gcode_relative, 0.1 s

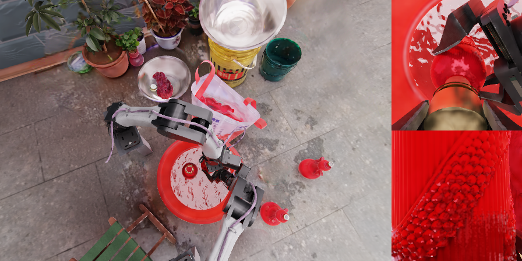R 266 43 150, -39 84 -38, -91 -42 0, 80. L 271 42 235, 1 2 -100, -17 -98 -2, 47. Camera 137 -59 1167, 14 28 -95, 89 -46 0

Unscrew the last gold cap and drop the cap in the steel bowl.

T1 G91 G1 X0.0 Y0.0 Z0.0 A0.0 B0.0 C0.0 S38.8
T2 G91 G1 X0.0 Y0.1 Z4.1 A-0.1 B0.2 C9.5 S1.8
